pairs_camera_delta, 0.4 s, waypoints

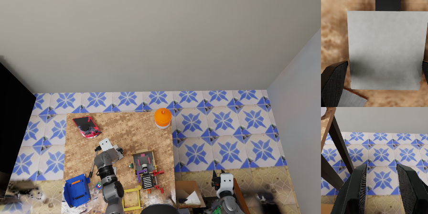R 250 283 961, -4 -57 82, 100 -4 3, 29. L -237 246 1126, -11 22 97, 83 -51 21, 74. Camera 1146, 2 -44 -90

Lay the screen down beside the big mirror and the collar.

R: position x=+0 y=+0 z=+0 rotation rx=+0.0 ry=+0.0 rz=-0.1 grip=-1 | L: position x=-7 y=+0 z=+4 rotation rx=-0.3 ry=-2.0 rz=+3.1 grip=-41
